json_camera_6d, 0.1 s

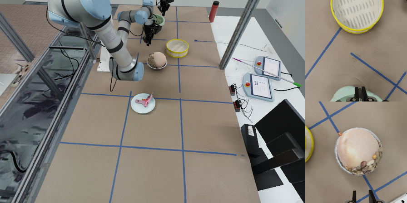R -31 -484 1306, 0 58 81, -56 67 -48, 27. L 105 -846 1511, 0 58 81, -86 42 -30, 9. Camera 995, 0 -58 -82
{"right": {"position": [-0.031, -0.484, 1.306], "rotation": [0.829, 0.457, -0.323, -0.560, 0.674, -0.482], "gripper": 0.027}, "left": {"position": [0.105, -0.846, 1.511], "rotation": [0.514, 0.699, -0.497, -0.858, 0.417, -0.301], "gripper": 0.009}}

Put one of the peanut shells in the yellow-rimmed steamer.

{"right": {"position": [-0.031, -0.484, 1.306], "rotation": [0.828, 0.457, -0.323, -0.560, 0.674, -0.482], "gripper": 0.028}, "left": {"position": [0.110, -0.839, 1.513], "rotation": [0.514, 0.699, -0.497, -0.858, 0.417, -0.301], "gripper": 0.000}}
